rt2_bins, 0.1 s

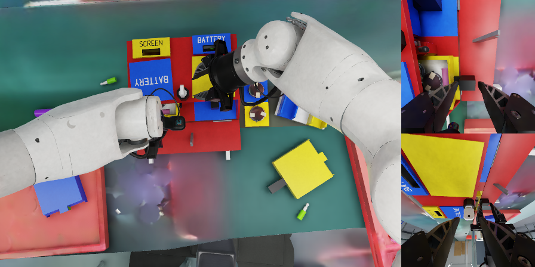R 474 50 183, -6 66 -75, -100 -9 0, 41. L 385 155 75, 0 1 -100, -100 -5 0, 42. Camera 301 -1 868, 9 5 -99, 0 -100 -5

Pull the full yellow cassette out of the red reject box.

0 128 128 128 128 128 128 126 128 128 126 128 128 128 121
